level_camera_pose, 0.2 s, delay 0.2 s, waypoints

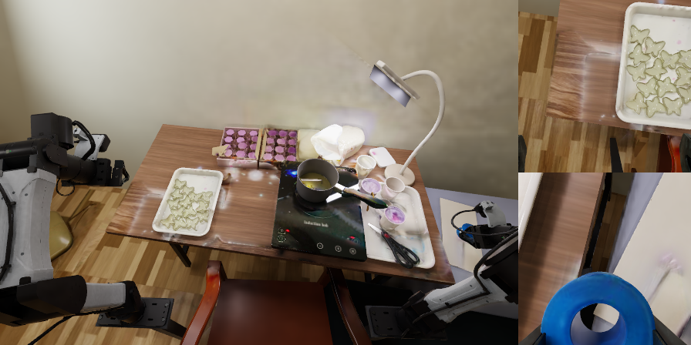R 681 755 344, -7 89 45, 99 3 11, 52. L -417 535 415, -1 87 49, 100 1 0, 98. Camera 847, 0 78 62, 100 0 0
R670689336493589545599503511052 L396634354499587549600501500098

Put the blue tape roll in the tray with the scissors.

R654685338491588546598500520041
